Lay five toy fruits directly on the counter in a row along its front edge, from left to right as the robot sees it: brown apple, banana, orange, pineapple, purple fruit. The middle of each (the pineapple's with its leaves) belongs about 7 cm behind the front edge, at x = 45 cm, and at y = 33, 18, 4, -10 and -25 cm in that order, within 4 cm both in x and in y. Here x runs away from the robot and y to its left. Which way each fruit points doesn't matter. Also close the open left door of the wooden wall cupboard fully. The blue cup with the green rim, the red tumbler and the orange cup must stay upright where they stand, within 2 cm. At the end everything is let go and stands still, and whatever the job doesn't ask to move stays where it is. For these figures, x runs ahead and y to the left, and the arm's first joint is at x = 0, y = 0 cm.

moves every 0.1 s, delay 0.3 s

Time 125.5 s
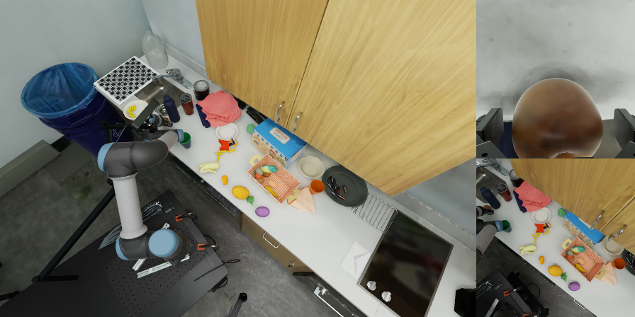C563 R373814480501584555406482530085

R501500500501500500490
R501500500501500500480
R501501500500500500480
R501501499500500500482
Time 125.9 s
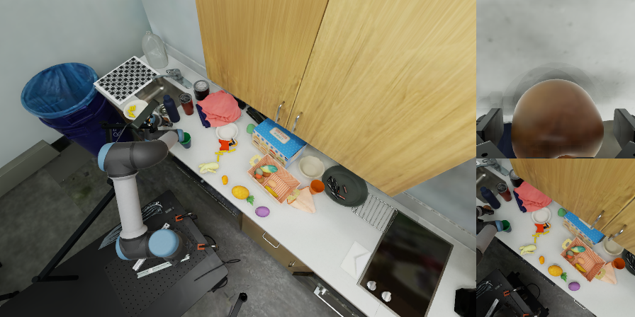C563 R373814480501584555406481530085

R501501499500500500484
R501501499500500500460
R500501499500500500460
R500501499499500500460
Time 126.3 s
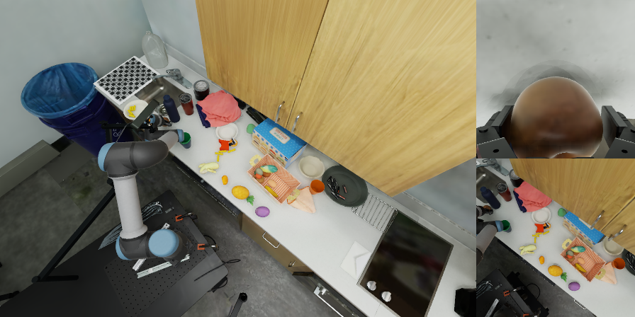C563 R373814480501583556406481530065

R500501499499500500460
R500501499499500500460
R500501499499500500460
hold
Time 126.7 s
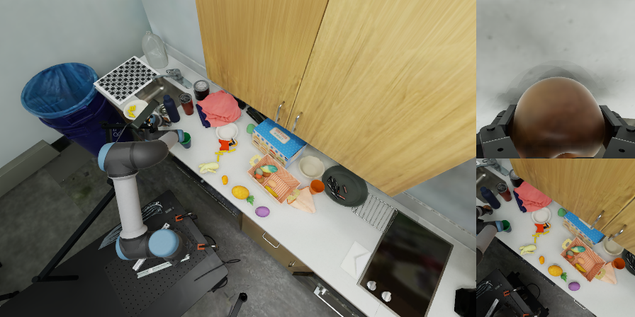C563 R373814480501583556406481530059

hold
R500499497
R500498495
R501494490
R501491486
R502488482
R502485481
R502483481
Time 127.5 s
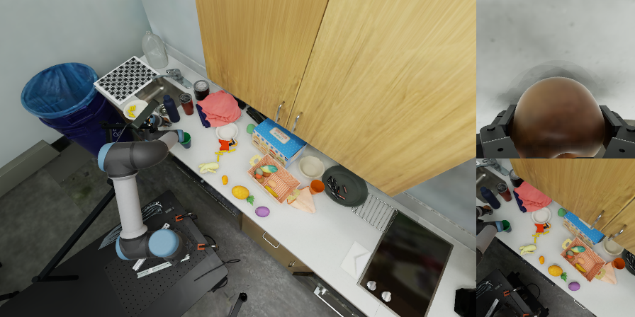C563 R373814480501583556406481530059

R502481481
R502481481500500501490
R501484486
R501487491
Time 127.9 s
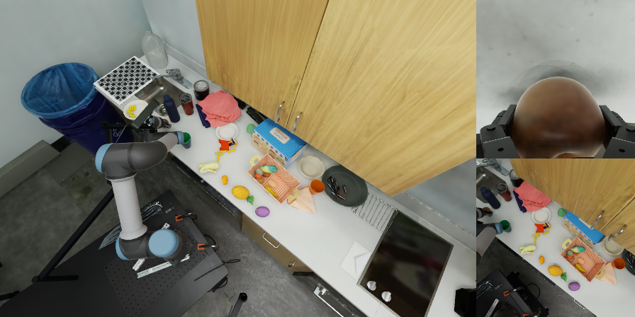C563 R373812475501584555406482530058

R500491496
R500493498
R500494500
R500496501
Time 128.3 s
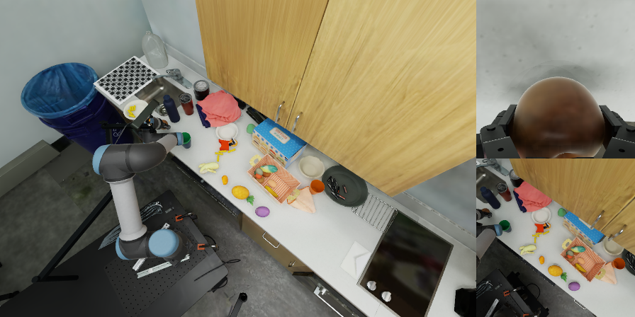C563 R374809471501584554406481530058

R500498501
hold
hold
hold
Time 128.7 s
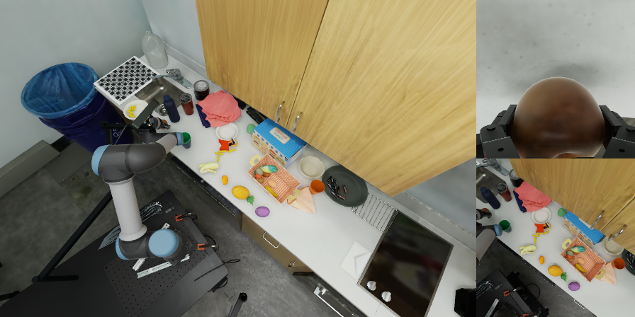C563 R374808470500584555407481530058

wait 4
R500502500
R500502500
hold
hold
R507499500
R529496499498499499490
R560491496496497499490
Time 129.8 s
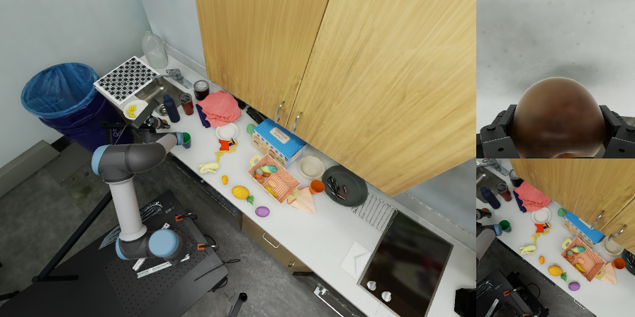C563 R374808471500584555407481530058

R596485490494494499490
R628478481493492499490
R608481482494493500490
R622477471495492501490
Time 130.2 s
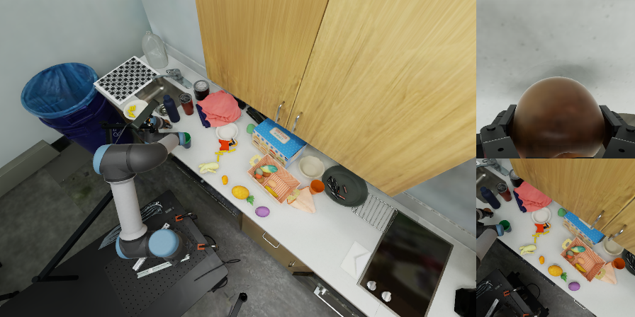C563 R380807470500585553406482529058

R629474460496491502490
R603479465497493502490
R610476455498492503490
R608475449500492503490
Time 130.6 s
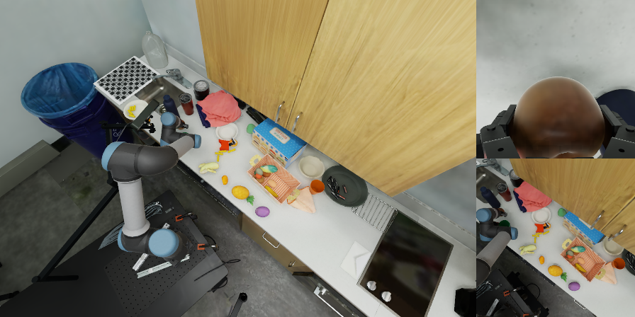C563 R404804467498587549405484525058

R607474444501493503490
R596475444502493503490
R573480454502495503490
R547485467502497502490
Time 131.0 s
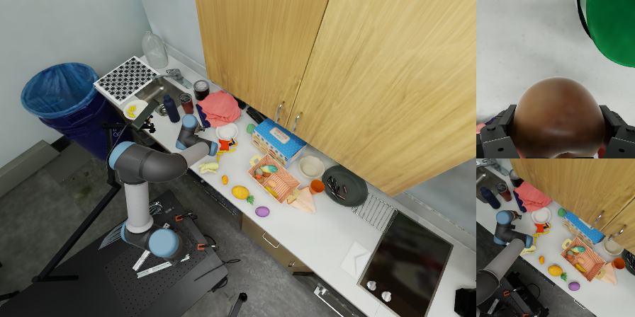C563 R435798455492588547403482518058

R527491479
R513494488
R506496493
R502497496
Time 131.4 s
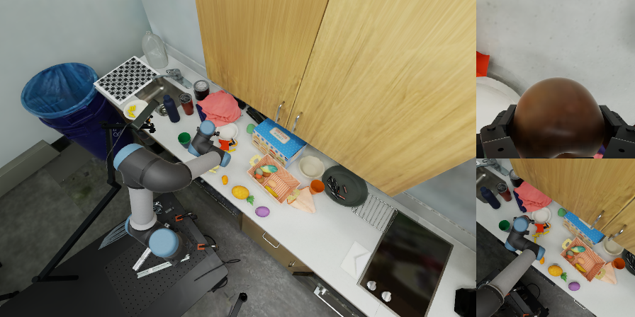C563 R454793444488587547403480514058

R500498497
R499498498
R499499499
hold
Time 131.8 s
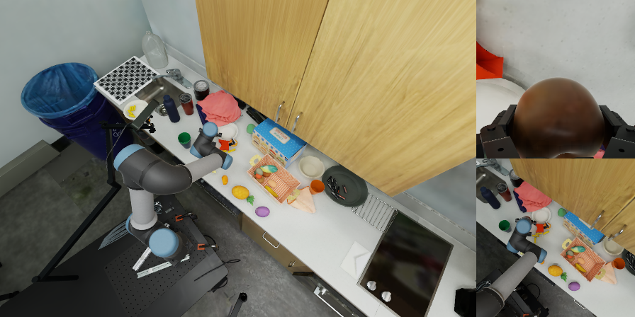C563 R456792442488587548403479513058

hold
hold
hold
R493505495500497500490
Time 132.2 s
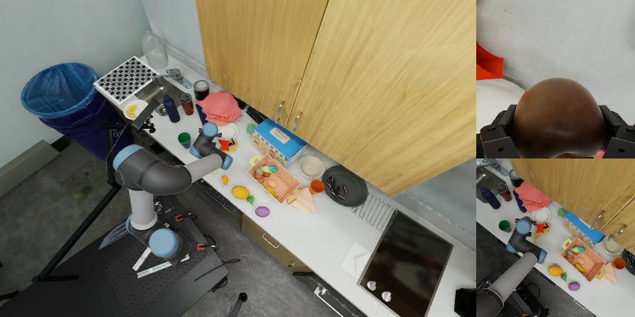C563 R456792441488587548403479513058

R476516481499488499490
R454529461499477497490
R432541441499467496490
R417547426500460496490
R415546422501459496490
R428537433502465497490
R449525452502476498490
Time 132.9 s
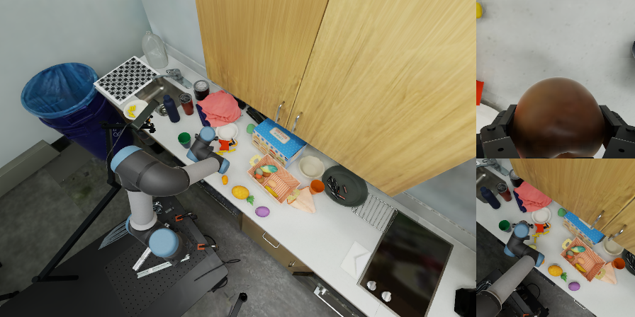C563 R447798433482588545402481498058

R469514471502485499490
R483507485501492500490
R492503493501496500490
R496501497
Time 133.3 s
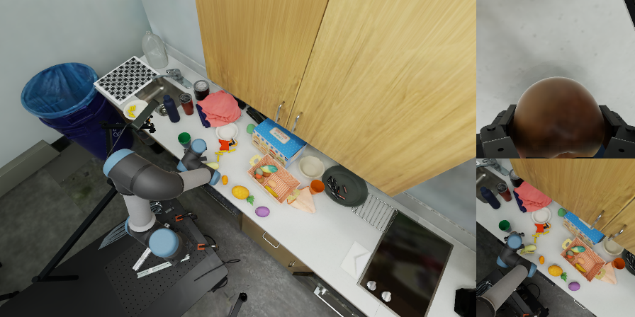C563 R430807419473588539406483472058

R497500499
hold
hold
hold
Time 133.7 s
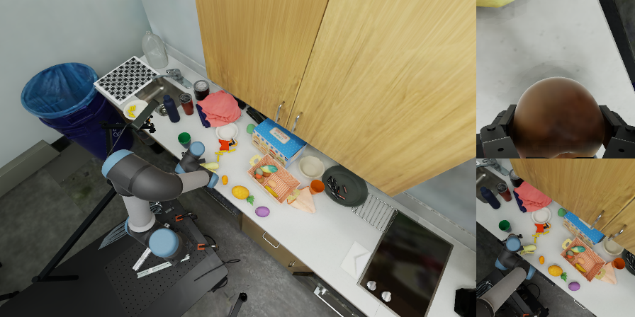C563 R426809415470588538408484465058

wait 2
R501506501
R502511502
R502514501
R501516501
R501514500
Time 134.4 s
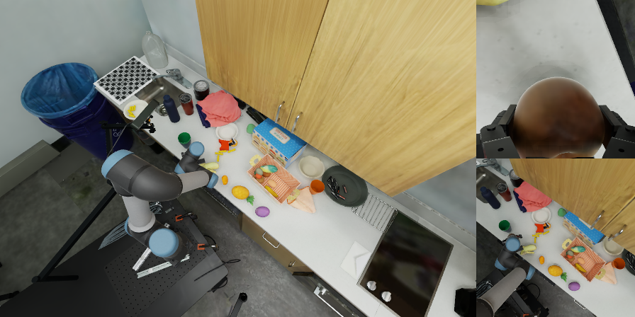C563 R426809415470588538408484465058

R501512500
R500509499498500500524
R500507499498500500524
R500506499498500500524
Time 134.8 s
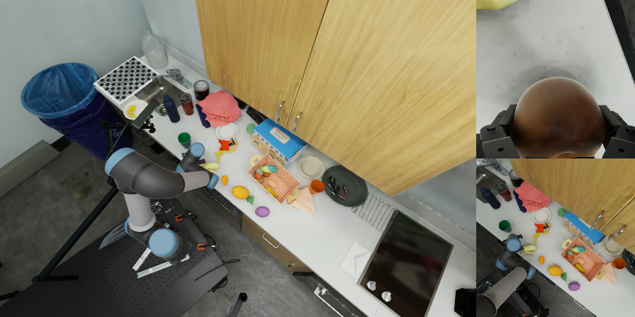C563 R426811416470588538408484465058

R500505499499500500524
R501502499499500500521
R502499499500500500506
R504492497
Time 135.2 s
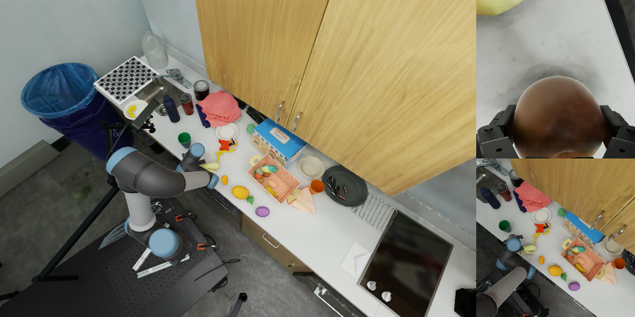C563 R426813415470588538408484465069

R505487496
R506481495
R506478493
R506478493
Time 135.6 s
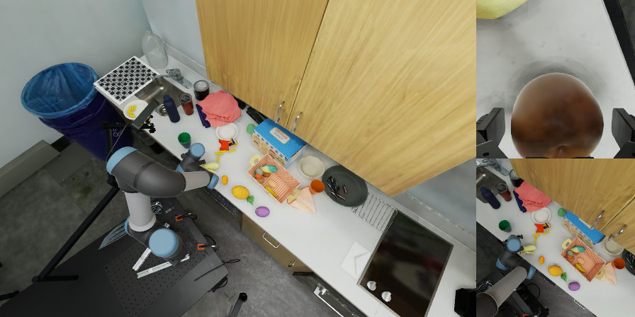C563 R426813415470588537408484465082

R505477494
R504477495
R503476496
R503475497
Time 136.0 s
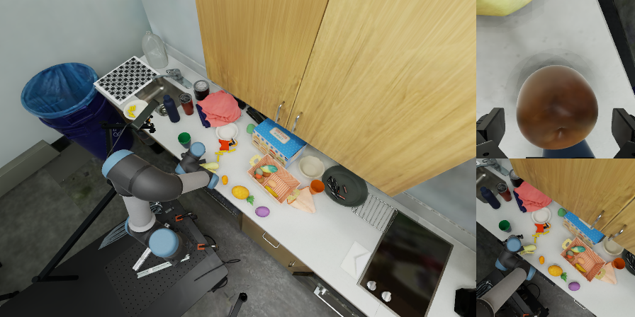C563 R427808414470588537408484465082

R503475499
R503474500
R503474500
R502473501
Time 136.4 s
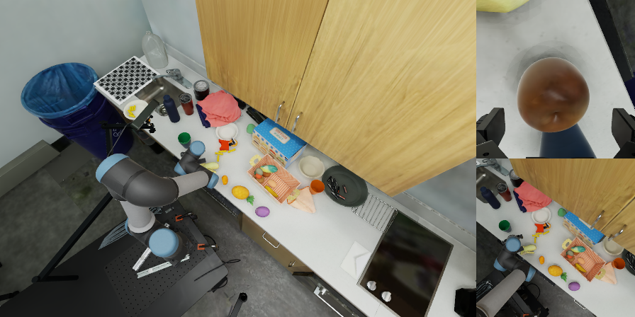C563 R427804413470588537408484465082

R502473501
R502474501
R502480501
R502485501
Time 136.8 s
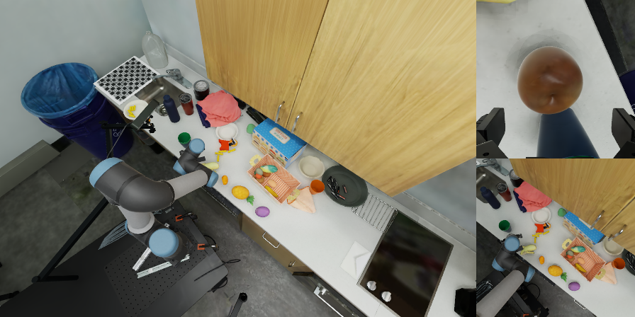C563 R428799412470588537408484465082

R502490501
R502494501
R502496501
R502497501
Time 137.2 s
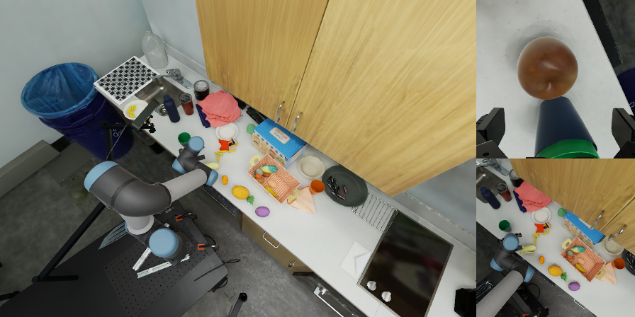C563 R428793413470588537408484465082

R502497501
R502498500
hold
hold
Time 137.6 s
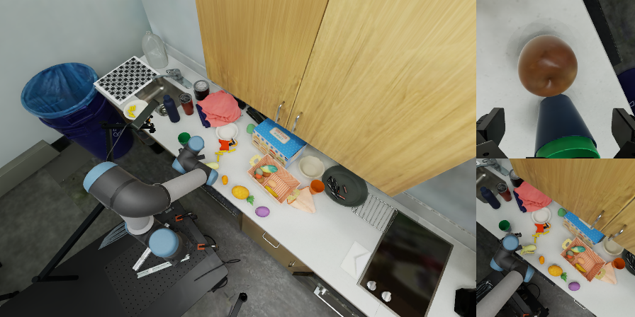C563 R428793413470588537408484465082

hold
hold
hold
hold
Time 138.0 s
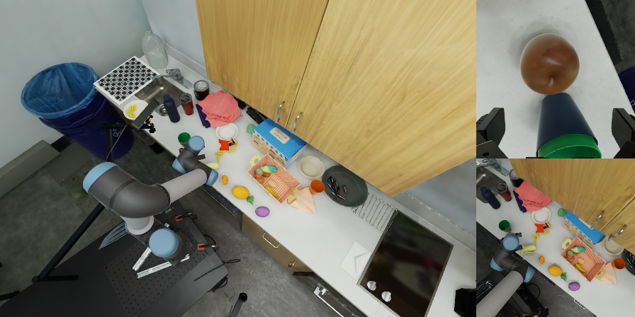C563 R428792413470588538408484465082

hold
hold
hold
hold
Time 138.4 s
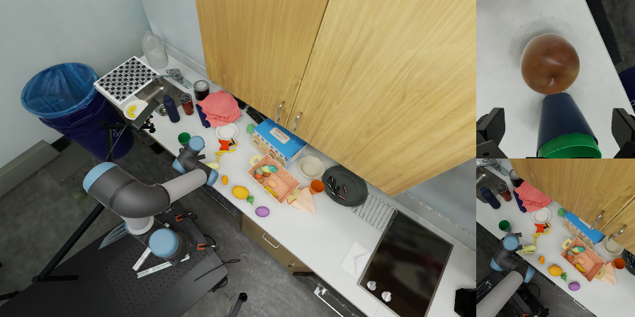C563 R428792413471588538408484465082

hold
hold
hold
hold
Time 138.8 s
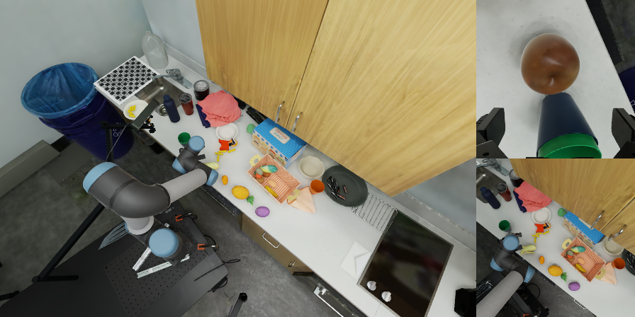C563 R428792413471588538408484465082

hold
hold
hold
hold
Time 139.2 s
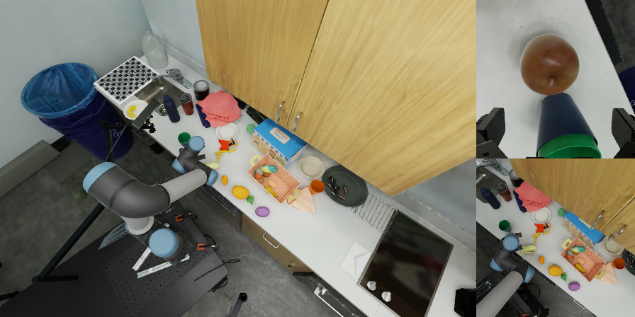C563 R428792413470588537408484465082

done
